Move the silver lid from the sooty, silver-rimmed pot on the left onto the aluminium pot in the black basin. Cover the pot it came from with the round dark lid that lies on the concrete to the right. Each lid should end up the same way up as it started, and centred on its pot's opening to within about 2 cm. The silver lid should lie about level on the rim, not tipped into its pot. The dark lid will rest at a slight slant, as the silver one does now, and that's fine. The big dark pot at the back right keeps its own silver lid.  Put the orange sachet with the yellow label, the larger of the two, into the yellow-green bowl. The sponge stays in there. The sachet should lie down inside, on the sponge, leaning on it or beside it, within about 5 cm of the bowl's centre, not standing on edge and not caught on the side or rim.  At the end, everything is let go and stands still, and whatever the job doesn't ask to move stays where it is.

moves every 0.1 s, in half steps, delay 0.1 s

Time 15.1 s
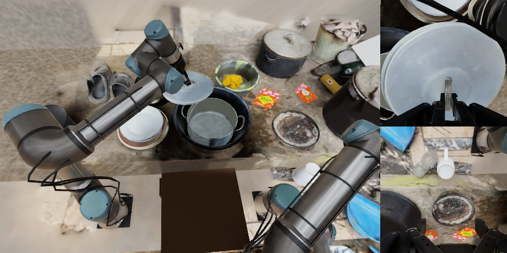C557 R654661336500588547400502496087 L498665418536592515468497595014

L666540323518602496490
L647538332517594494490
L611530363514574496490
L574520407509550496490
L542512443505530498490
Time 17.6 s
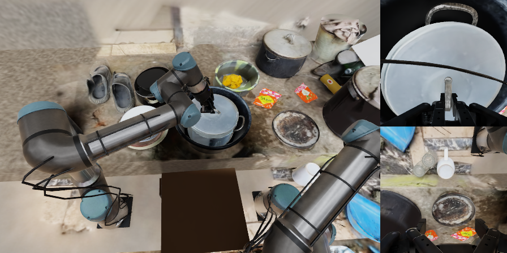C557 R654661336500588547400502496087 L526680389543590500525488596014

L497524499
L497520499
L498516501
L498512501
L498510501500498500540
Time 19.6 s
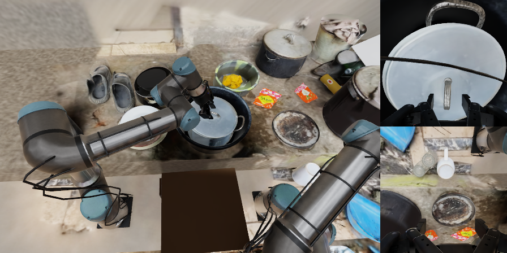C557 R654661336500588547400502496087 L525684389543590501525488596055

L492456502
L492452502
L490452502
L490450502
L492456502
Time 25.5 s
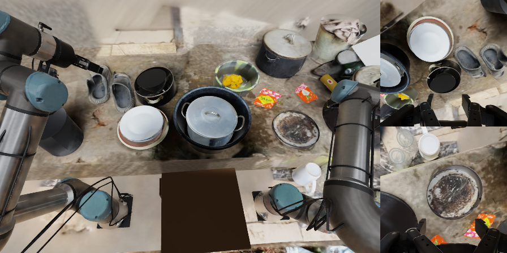C557 R660674384489596527404482523087 L411618392527582551411500546055

R413612724469532505500
R423592678477526504500
R406602679477526502500
R391610675478526499500
R372622677476528496500
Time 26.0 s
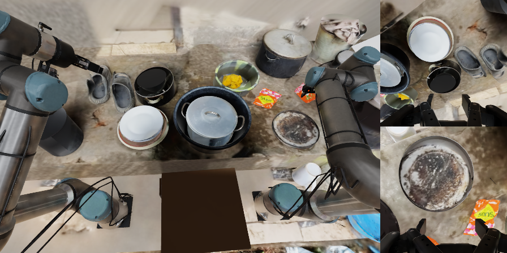C557 R649688413489598516410484539087 L411618392527582551411500546055

R361628671478528495500
R359626654481526491500
R367616629483522492500
R388596602488518492500
R414572572491514495500
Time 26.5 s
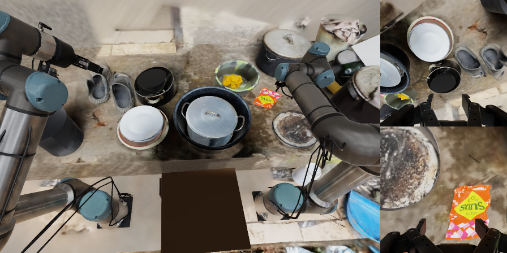C557 R630706437493600506416491553087 L411618392527582551411500546055

R444546545496510495500
R468528526497506497500
R482514515
R491506509
R495504504
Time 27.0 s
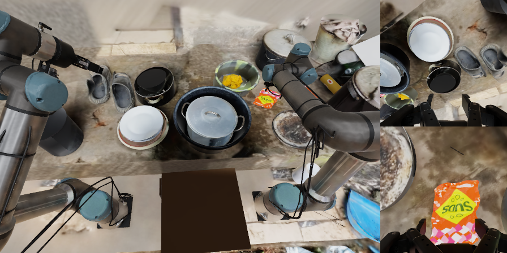C557 R621713444496600503418495557087 L411618392527582551411500546055

R496502502
hold
hold
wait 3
R494508505500500500467
R486516508500500500467
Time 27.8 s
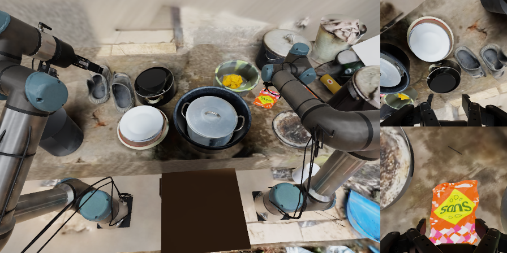C557 R621714444496600503418495557087 L411618392527582551411500546055

R480524514500500500467
R474530516
R477526513500500500480
R484532507500500500495
R491536504
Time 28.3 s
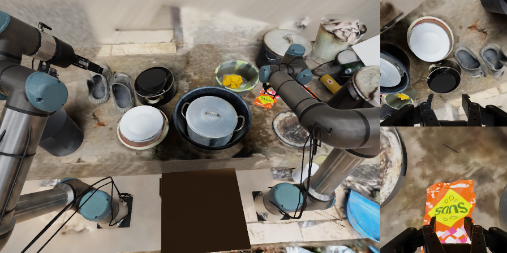C557 R618717446496600503418495557054 L411618392527582551411500546055

R495532502
R498530501
R500528500
R500524500
R499522498
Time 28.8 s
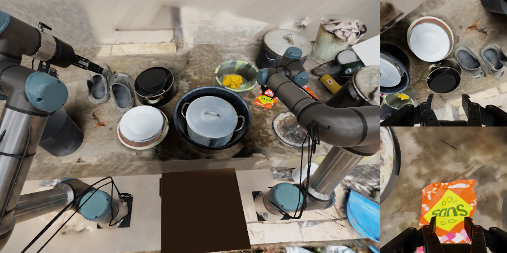C557 R617721447496600503418495557054 L411618392527582551411500546055

R499516498500500500460
R499510498500500500460
R499506498500500500460
R500504500
R502504499500500500460
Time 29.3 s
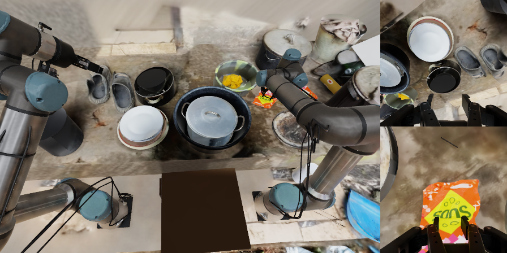C557 R617723447496600503418495557040 L411618392527582551411500546055

R502504499500500500462
R502502499500500500462
R502502499500500500462
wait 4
R501488497
R501476497
R500464496
R502452495
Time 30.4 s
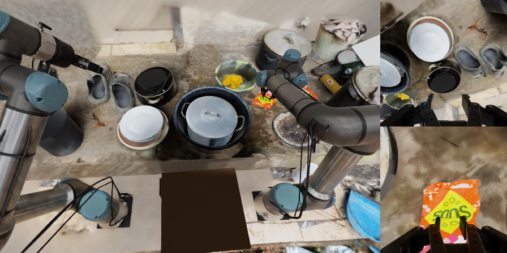C557 R617723446496600503418495557038 L411618392527582551411500546055

R502444499
R502442499
R502440499
R502450499
R503450497
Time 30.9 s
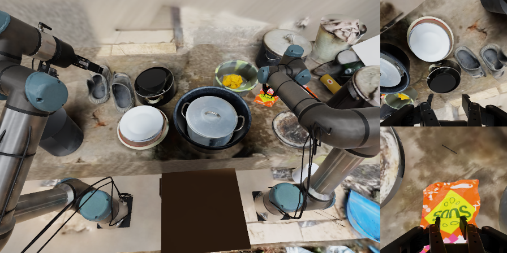C557 R617717446496600502418495557038 L411618392527582551411500546055

R503450497
R504446494
R504444494
R504442494
R504442494
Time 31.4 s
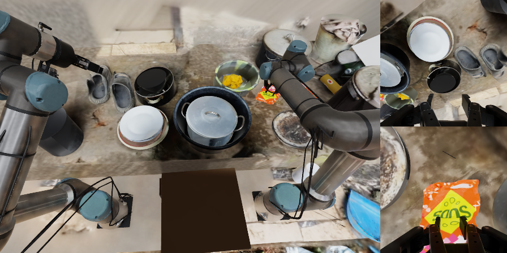C557 R617710445496600502418495557038 L411618392527582551411500546055

R503442492
R504448494
R503448492
R505448491
R504446489
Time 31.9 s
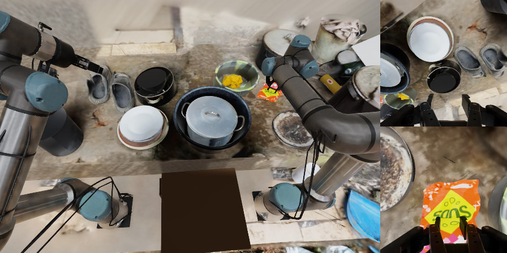C557 R617703444496600502418495557038 L411618392527582551411500546055

R506444489
R505444487502498499490
R505444487
R505442487
R504448489
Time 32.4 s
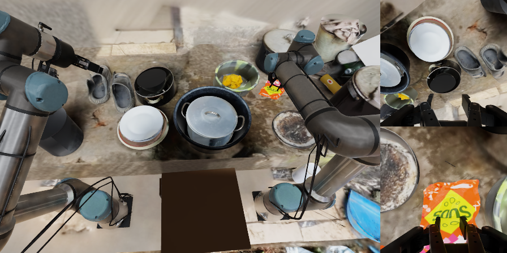C557 R618697442496600502418495557038 L411618392527582551411500546055

R503458492
R502470495
R501480497
R502486499
R502488499
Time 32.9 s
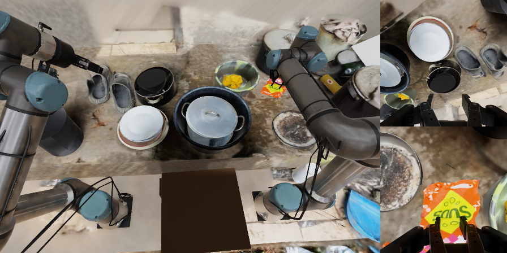C557 R618692441496600502418496557038 L411618392527582551411500546055

R502490499
R502490499
R502492499
R502496499
R501498502
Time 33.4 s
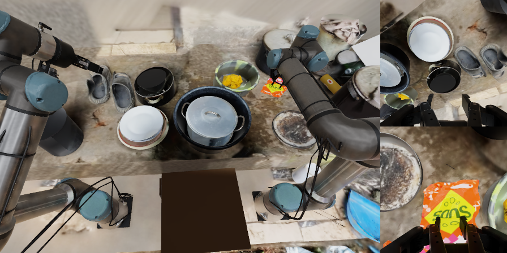C557 R618691441496600503418495557038 L411618392527582551411500546055

hold
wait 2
R500504500
R500504500
R488502512
R458496543497496499490
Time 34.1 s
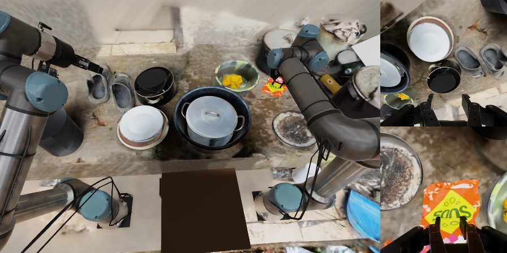C557 R618690441496600503418495557038 L411618392527582551411500546055

R412488586497490499490
R357482629497484497490
R306484659496480495490
R334488628498484496490
R310494628498482495490
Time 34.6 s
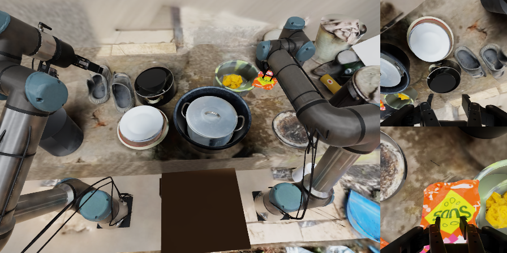C557 R604689455497600501415497552038 L411618392527582551411500546055

R301502617498482495490
R298506607498482495490
R328510585498484496490
R378508556499490498490
R424506530499494498490
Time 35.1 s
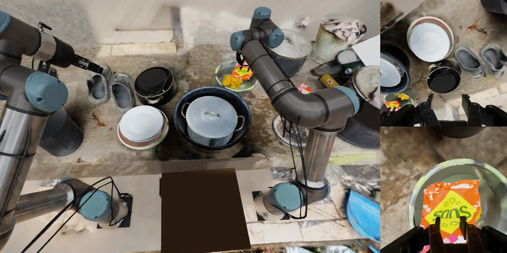C557 R576689472500600500410500544038 L411618392527582551411500546055

R458504515
R478502505
R488500503
R494500501
hold
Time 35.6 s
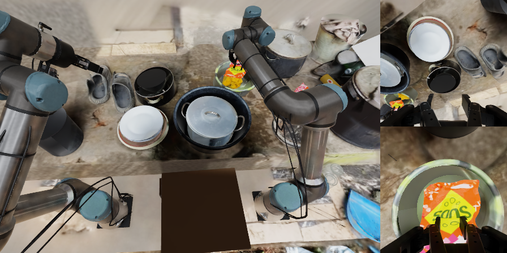C557 R569690475500600500410500543038 L411618392527582551411500546055

hold
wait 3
R502512499
R503524501
R503536501
R503542501
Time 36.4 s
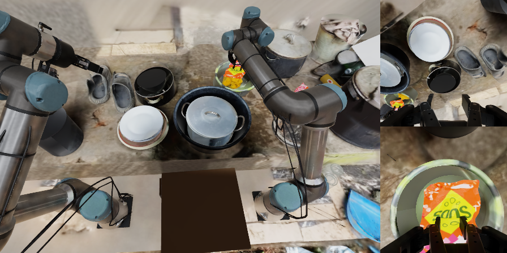C557 R569691475500600500410500543038 L411618392527582551411500546055

R503544501
R503540501
R503540501
R503540501
R503542501
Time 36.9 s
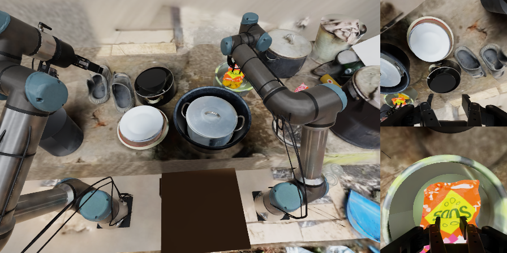C557 R569698475500600499410501543038 L411618392527582551411500546055

R503544503
R503546503
R503542503
R504538500
R504536500
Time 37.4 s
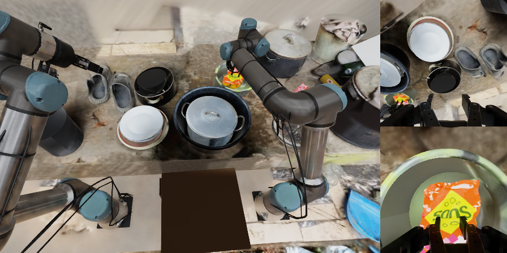C557 R569704476500600500410500543038 L411618392527582551411500546055

R504530500
R503524501
R503516501500500500528
R503512501500500500528
R503508501500500500528
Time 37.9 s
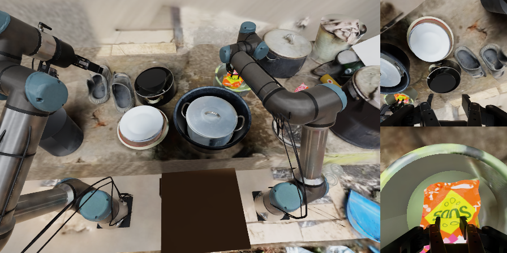C557 R569708476500600500410500543038 L411618392527582551411500546055

R503506501500500500528
R503504501500500500525
R502504499500500500509
hold
hold
